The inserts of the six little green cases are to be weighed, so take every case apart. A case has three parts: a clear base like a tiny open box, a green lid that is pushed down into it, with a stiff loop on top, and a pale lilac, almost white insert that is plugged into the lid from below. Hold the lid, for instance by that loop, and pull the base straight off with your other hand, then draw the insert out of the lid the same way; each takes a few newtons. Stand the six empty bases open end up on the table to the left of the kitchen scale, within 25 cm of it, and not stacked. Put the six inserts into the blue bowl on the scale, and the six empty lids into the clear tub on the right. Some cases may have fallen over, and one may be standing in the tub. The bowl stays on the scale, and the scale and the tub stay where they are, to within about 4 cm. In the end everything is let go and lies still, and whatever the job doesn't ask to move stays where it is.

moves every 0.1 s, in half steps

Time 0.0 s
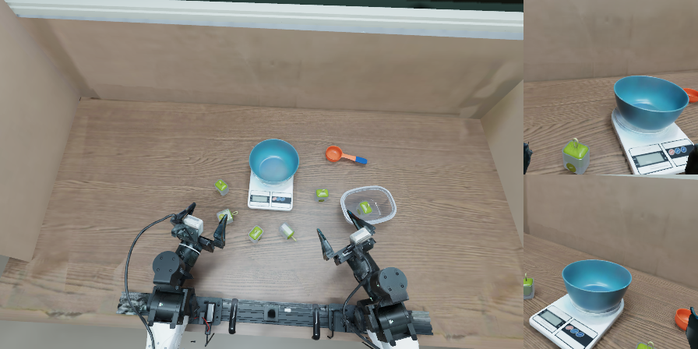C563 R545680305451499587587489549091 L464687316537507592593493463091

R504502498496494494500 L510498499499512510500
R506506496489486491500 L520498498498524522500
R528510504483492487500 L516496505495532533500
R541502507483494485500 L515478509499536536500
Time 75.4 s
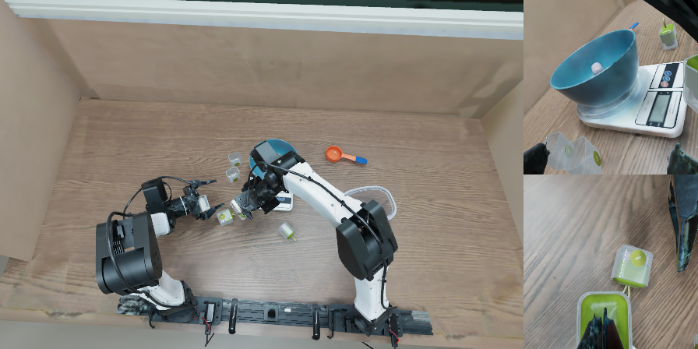C563 R486703322445581480440478577003 L466706338587520546533545417070

R489484561515536515498
R493488561513536513498
R502496546509530507498
R505500540506526504498
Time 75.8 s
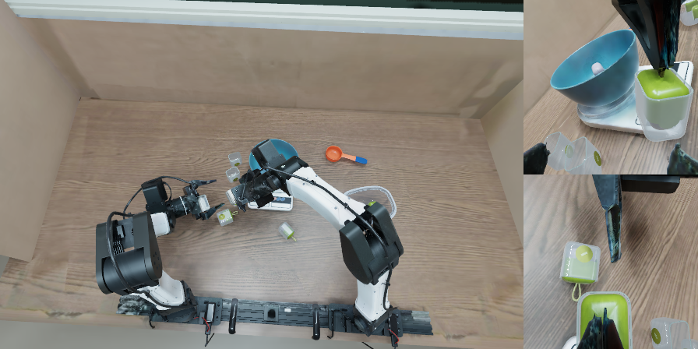C563 R482702330436577496454466582003 L466706338587520546533545417070

R505500538506522504498
R503496538508520503498
R507498534508518503498
R506498528508516501498
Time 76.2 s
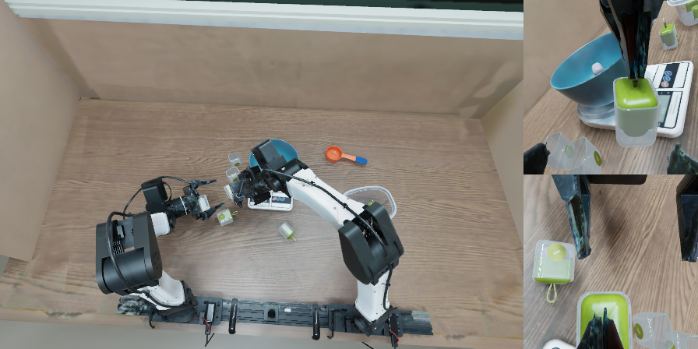C563 R480702334433574503461461583003 L466706338587520546533545417070

R506496522506512502498
R502490520508510501498
R499488518508508503498
R499490516508508501498
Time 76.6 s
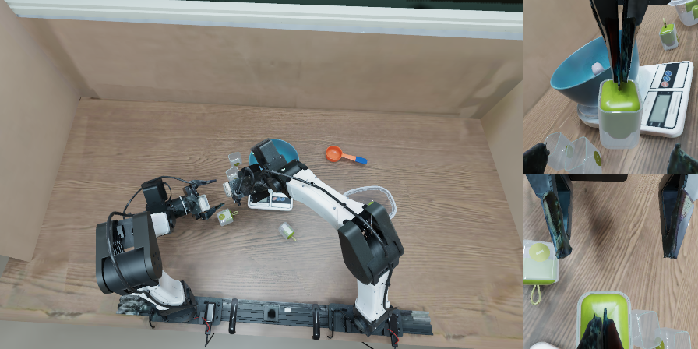C563 R479701337431572508465457583003 L466706338587520546533545417070

R505492514506506500498
R507494509504506500498
R507494509504506500498
R507494507504504500498
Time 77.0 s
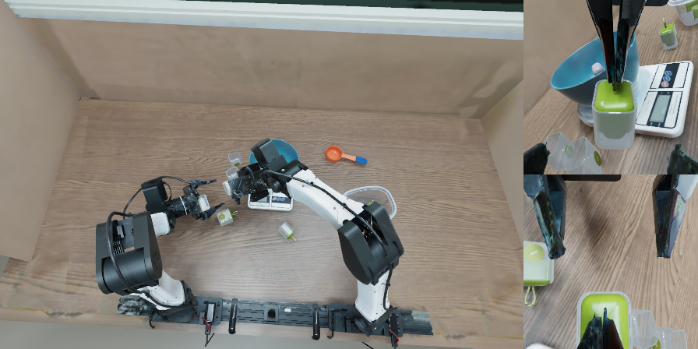C563 R478701337431572509466457583003 L466706338587520546533545417070

R509496507504504498498
R509496507504504498498
R508496505
R506496505
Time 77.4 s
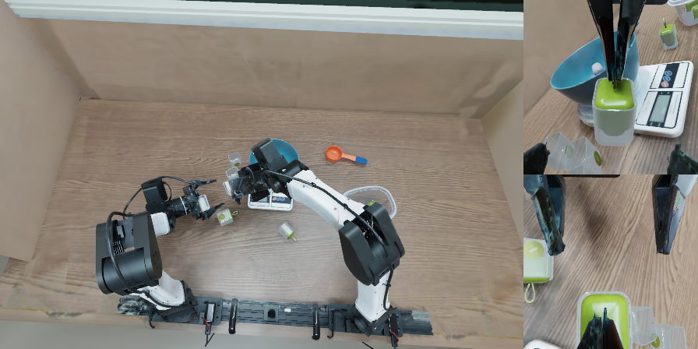C563 R479700338432572510466456583003 L466706338587520546533545417070

R502496504
hold
hold
hold
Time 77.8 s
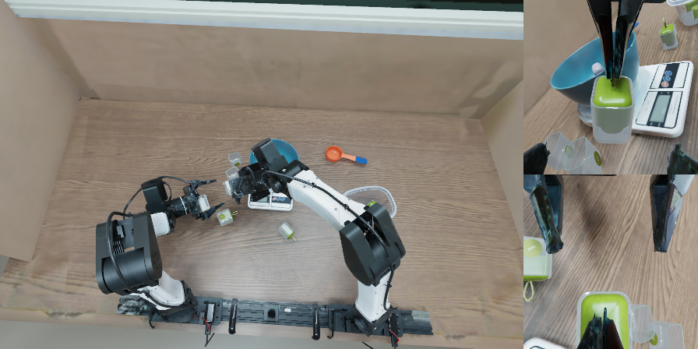C563 R479700338432572511466456583003 L466706338587520546533545417070

hold
L510512505494494504500
L519526511487488509500
L533532511483486511500
L539536511481486512500
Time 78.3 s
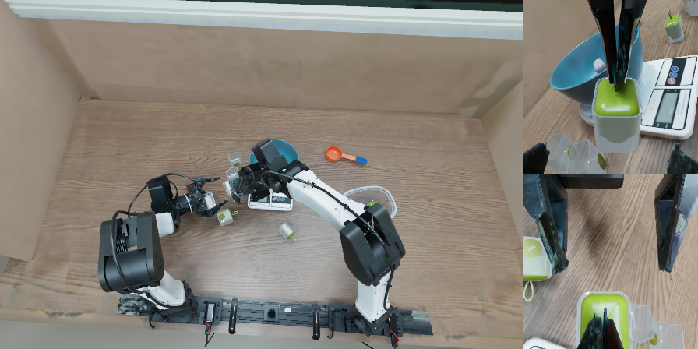C563 R479700338432572511466456583003 L469707340584525548533547418070

L539528515485488511500
L538520521489488511500
L527516516491490509500
L517514511493490507500
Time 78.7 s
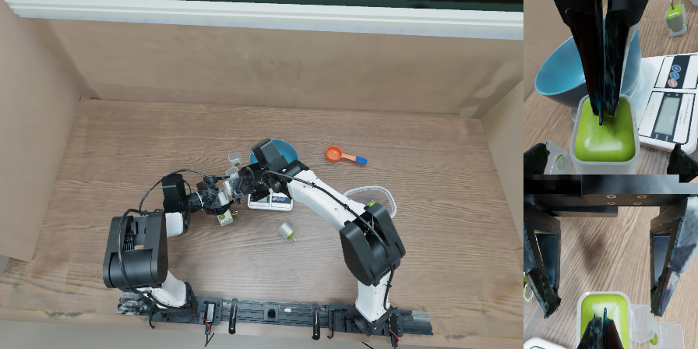C563 R479700338432572511466456583003 L475709343582531549532545417070

L507510509494492504460
L502506506496494502460
L500504504498496502460
L502502502498498500467
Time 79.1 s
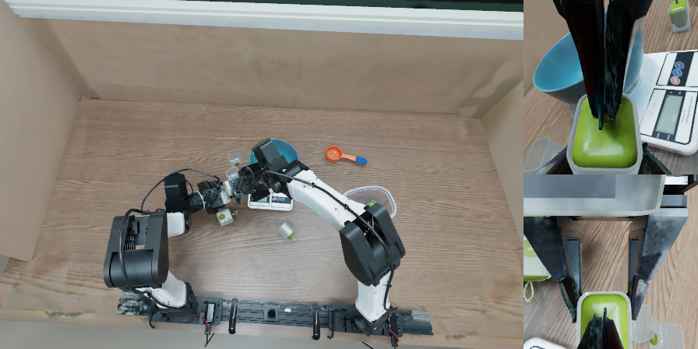C563 R479700338432572511466456583003 L476710343580533550533545417034

L502502502498498500468
L502502502498498500468
hold
R494478502504498506498 L498512502496496502490
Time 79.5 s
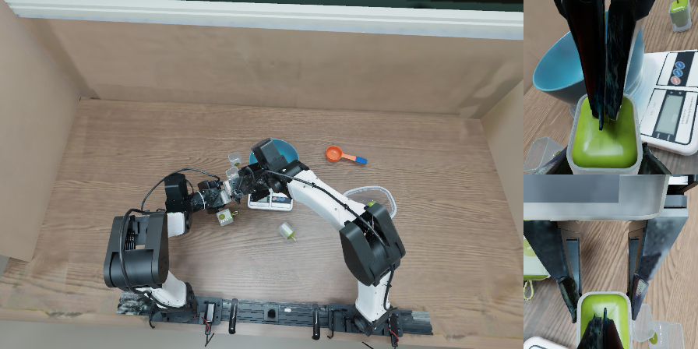C563 R479700338432573511467456583003 L476710343580533550533544417033

R486456505507496509498 L492522503494494504490
R484446499507496511498 L486532501490490505490
R481434493507494513498 L482540499488488505490
R487418487507494513498 L480544498490490505490
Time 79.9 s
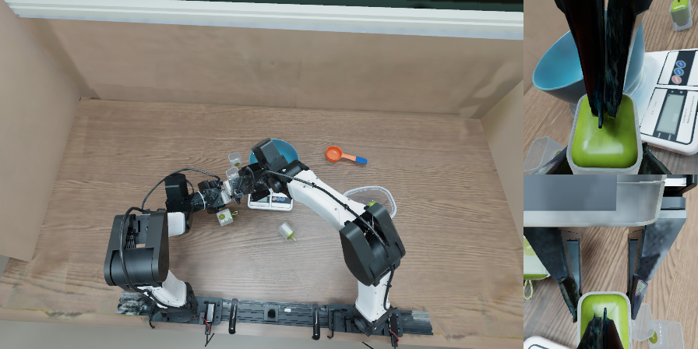C563 R479700338432573511467456583003 L476711344579534551534544417033

R492400481509494513498 L476546496492492505490
R496394476509494513498 L468534501494494502490
R498410476507496509498 L458518503498496500490
R496450480 L461498517500496498490
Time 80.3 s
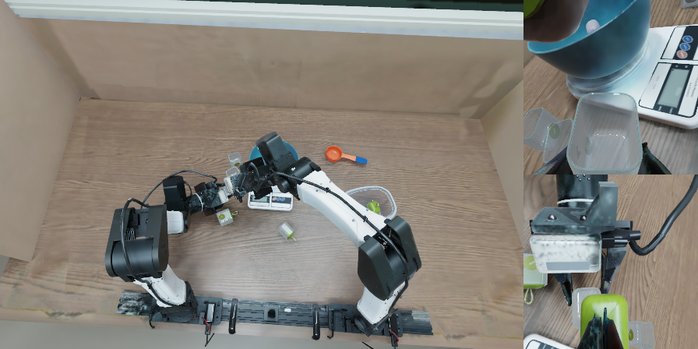C563 R480686335428568514468450581003 L471717345576538553538540417033

R493476489 L474480528500498494490
R500500506490498505498 L479470540497498488490
R509514517485500507498 L476468548491496485490
R518516525473500514498 L470474557484494481490
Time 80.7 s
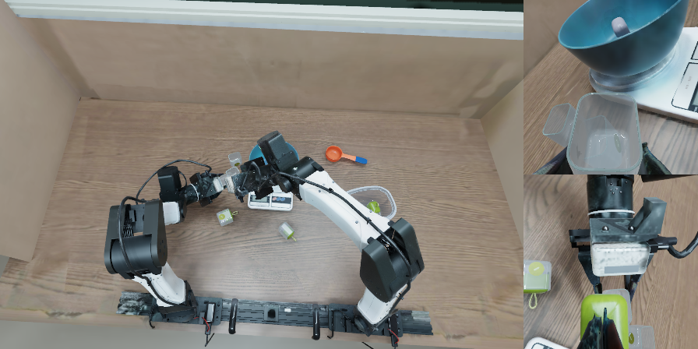C563 R481684334426566511469452582003 L467713353575537555542537417033

R531520536466502521498 L469478563482492479490
R528518530458498527498 L467488565480492478490
R521510516455492534498 L467494563478492478490
R523508514453492536498 L465500563476490476490
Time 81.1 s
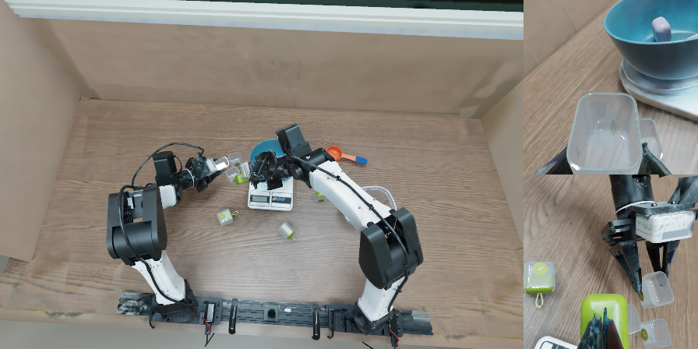C563 R488686339418558502477464590003 L463712365575537556549526417033

R532508520453494538498 L465502563476490474490
R524504518464496529498 L467522559474490474490
R511498509476496522498 L468540555474490474490
R498494502483494515498 L471546542476490476490
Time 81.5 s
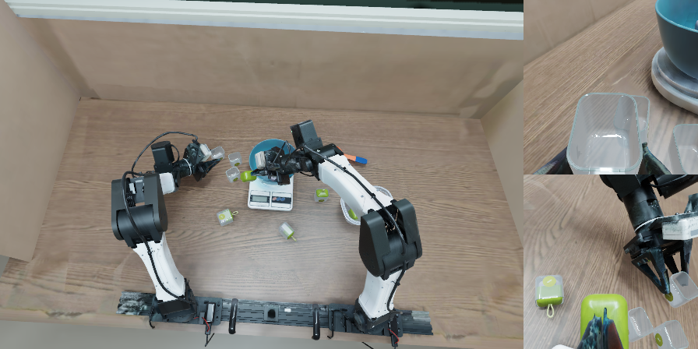C563 R492685341411546494481475595003 L459716376574536556557510418033

R494500500489494511498 L475556534480492480490
R496506506491496507498 L476562530484494481490
R499512508492498503498 L480556522489496485490
R499512510494498502498 L483548509491498487490
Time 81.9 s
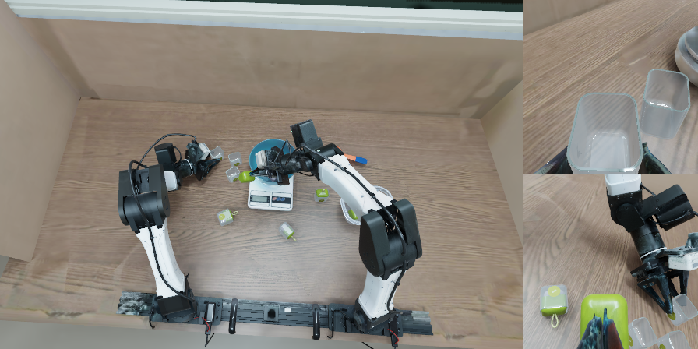C563 R492683340410543492480476595003 L457726382574536557561500420033

R501514512494500500498 L486534505497500490490
R501514512494500500498 L488524503500500494490
R501514508 L488522497
R500510504 L490512497502502496529
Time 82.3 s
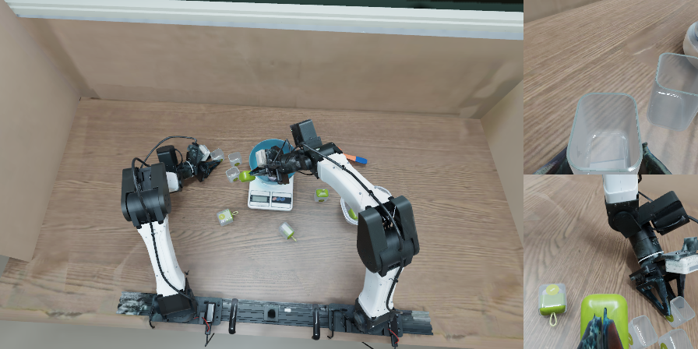C563 R492685342410542491480478595003 L457731383574535557561498421035

L490508497502502496529
L488508495500502496523
L490502495
L488500497
